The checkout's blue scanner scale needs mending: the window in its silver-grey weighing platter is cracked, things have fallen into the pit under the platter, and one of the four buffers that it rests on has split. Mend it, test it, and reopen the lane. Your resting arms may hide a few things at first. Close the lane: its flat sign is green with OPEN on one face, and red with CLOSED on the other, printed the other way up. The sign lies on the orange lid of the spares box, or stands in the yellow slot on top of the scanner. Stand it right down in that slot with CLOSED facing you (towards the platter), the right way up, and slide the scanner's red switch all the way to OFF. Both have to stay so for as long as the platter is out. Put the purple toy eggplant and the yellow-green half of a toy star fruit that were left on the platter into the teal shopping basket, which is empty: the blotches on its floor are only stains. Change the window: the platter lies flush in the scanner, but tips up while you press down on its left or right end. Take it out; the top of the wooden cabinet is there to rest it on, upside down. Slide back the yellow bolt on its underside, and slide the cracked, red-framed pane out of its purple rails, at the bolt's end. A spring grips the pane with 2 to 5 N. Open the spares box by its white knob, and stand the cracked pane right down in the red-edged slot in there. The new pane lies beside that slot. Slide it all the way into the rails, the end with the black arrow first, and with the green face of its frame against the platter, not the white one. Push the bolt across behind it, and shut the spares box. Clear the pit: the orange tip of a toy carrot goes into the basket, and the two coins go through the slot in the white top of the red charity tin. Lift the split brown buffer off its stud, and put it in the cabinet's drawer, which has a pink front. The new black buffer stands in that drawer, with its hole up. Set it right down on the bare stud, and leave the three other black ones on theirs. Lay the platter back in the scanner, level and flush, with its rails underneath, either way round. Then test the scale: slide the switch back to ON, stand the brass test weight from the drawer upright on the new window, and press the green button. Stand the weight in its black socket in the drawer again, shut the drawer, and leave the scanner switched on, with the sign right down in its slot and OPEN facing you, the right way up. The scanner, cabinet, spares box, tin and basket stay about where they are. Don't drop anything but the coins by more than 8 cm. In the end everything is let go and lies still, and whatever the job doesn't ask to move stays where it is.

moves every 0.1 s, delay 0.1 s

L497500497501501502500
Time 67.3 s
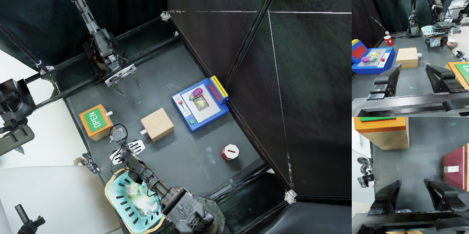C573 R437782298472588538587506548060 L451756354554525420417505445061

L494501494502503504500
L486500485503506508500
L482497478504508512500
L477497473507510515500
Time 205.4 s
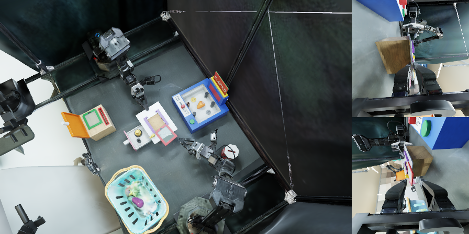C573 R502771307421521557516598487031 L466774342558500418499400500004

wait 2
R498500501501499502500
R498501503502498503500
R496501506505496507500
R495501510508494510500
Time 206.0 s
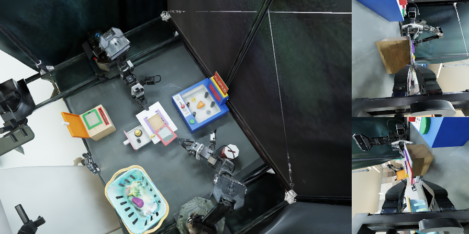C573 R501772307419516556512599489031 L466774342558500418499400500004

R493501512508493511500
R493500512507494510500
R495499509505496507500
R495498508504498504500
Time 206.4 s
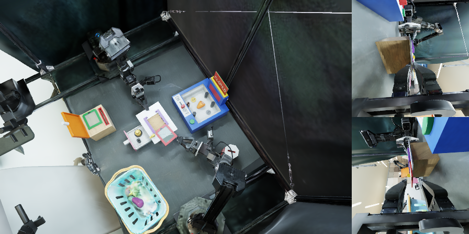C573 R499773310414502550501600497032 L466774342558500418499400500004

R495498507503499501500
R494498507
R496498506
R496498506
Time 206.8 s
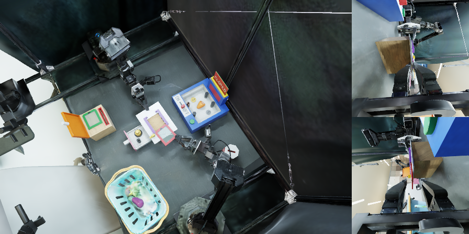C573 R497773311413500550499600498032 L466774342558500418499400500004

R497499506
R498499505
R500499504
R500499504
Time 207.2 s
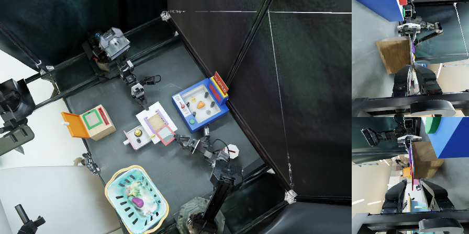C573 R496773311413500550499600498032 L466774342558500418499400500004

R501498504
R501499503501500500494
R500499501501499500494
R500500500500499501488
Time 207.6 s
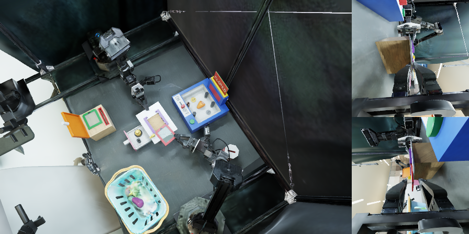C573 R496773312413500550500600499029 L466774342558500418499400500004

R500499500500500501488
R500499499500500500488
R500499500500500500490
R500500500500500500492
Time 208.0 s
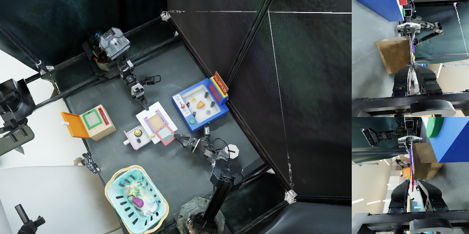C573 R496773312413500550499600499010 L466774342558500418499400500004

R500500500500500500494
R500500500500500500495
hold
hold
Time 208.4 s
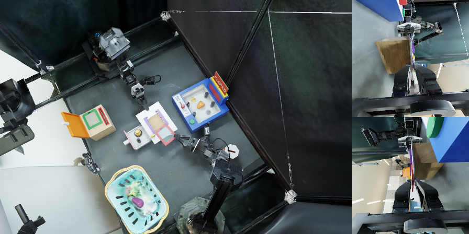C573 R496773312413500549499600499005 L466774342558500418499400500004

hold
R500500500500500500504
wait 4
R501500498
R503500496
R505499493
R507500490
R507500490
R508499491
R506495493
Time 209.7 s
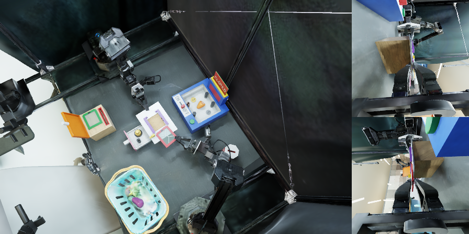C573 R497773310413499549499600499005 L466774342558500418499400500004

R505491495
R504481495
R505472494501500499500
R503469496503499494500
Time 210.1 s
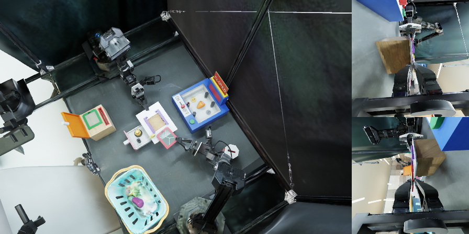C573 R498768308412500548499600499005 L466774342558500418499400500004

R499470497505497489500
R493473499508495484500
R489476501509494482500
R484478504510493480500
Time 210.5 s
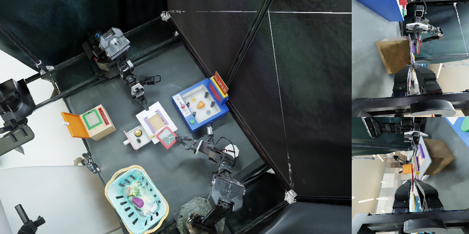C573 R497760307411509545513599505005 L466774342558500418499400500004

R483479506511493480500
R480480507512494480500
R479480508512494480500
R477480509512495480500
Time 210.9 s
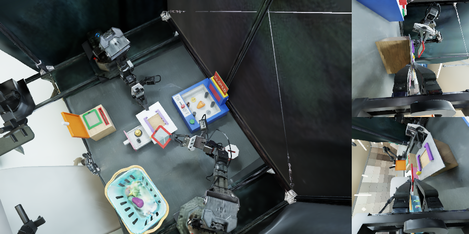C573 R490754308412526539535592517005 L466774342558500418499400500004

R475480510512495480500
R472480511513495481500
R470480512514496481500
R466479513515497482500
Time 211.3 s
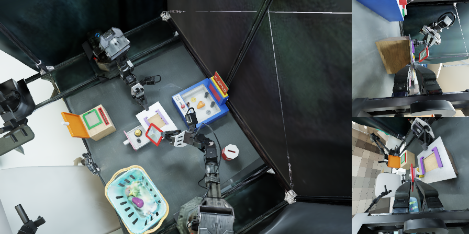C573 R479749310418544537556576533005 L466774342558500418499400500004

R464478514516498482500
R463479516516499484500
R462479516517500485500
R472481514514501490500
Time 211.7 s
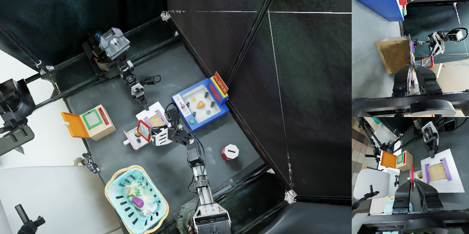C573 R466746313427554542569556546005 L466774342558500418499400500004

R471481514514501492500
R468482516515502493500
R468483516514502493500
R463488514513502495500
